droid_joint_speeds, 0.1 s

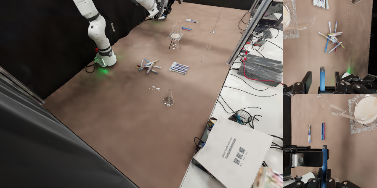R joints 35 -10 26 -141 89 161 -17, 279 -12 302, 8 75 -66, 1 -66 -75, 8. L joints -41 -5 -16 -135 -78 155 9, 314 0 305, 2 -75 -66, 1 -66 75, 43. Camera 886 -1148 840, -38 45 -81, 82 56 -8

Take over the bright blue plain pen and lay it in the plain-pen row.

[0.00, 0.00, 0.00, 0.00, 0.00, 0.00, 0.00, 1.00, 0.00, -0.01, 0.00, 0.00, 0.01, 0.00, -0.01, 0.51]
